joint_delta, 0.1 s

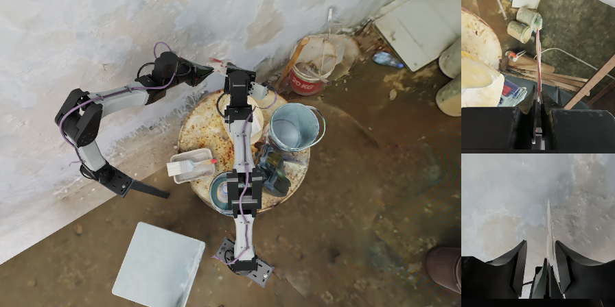R joints 33 136 114 -6 4 100, 557 81 262, 78 42 -46, -46 -10 -88, 41. L joints -12 109 67 15 5 -103, 524 150 253, 85 -27 -44, 49 13 86, 4. Camera 113 -195 1194, 19 12 -98, 51 -86 -1

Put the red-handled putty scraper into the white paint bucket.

R498504506477488497499 L500500500500500500496
